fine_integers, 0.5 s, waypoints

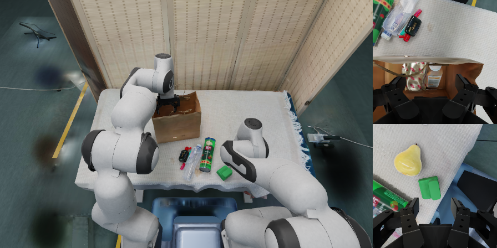R 318 -218 187, -5 2 -100, -89 -45 4, 52. L 550 147 279, -18 0 -98, -22 97 4, 79. Camera -131 27 1205, 55 1 -84, 4 -100 1
31832,-21846,18721,26638,-16443,-882,5162,55011,14678,27926,3340,-29446,-365,7921

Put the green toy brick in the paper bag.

30568,-20190,9207,28226,-13804,-151,5200,48957,24517,32204,3479,-30417,-67,7915
